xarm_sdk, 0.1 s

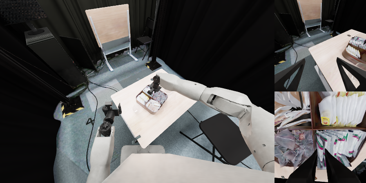R 641 -112 69, 1 1 -100, 66 75 1, 22. L 449 249 171, 93 1 -36, 2 -100 2, 89. Base. Camera 160 58 771, 57 0 -82, 0 -100 -1
right.set_servo_cartesian([640.6, -112.2, 69.2, 179.4, 0.0, 138.6])
right.set_gripper_position(206)
left.set_servo_cartesian([449.1, 249.2, 170.5, 177.4, -69.1, 3.6])
left.set_gripper_position(841)
base.move(0.0, 0.0, 0.0)

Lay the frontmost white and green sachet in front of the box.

right.set_servo_cartesian([640.1, -111.9, 68.1, 179.5, 0.2, 138.8])
right.set_gripper_position(153)
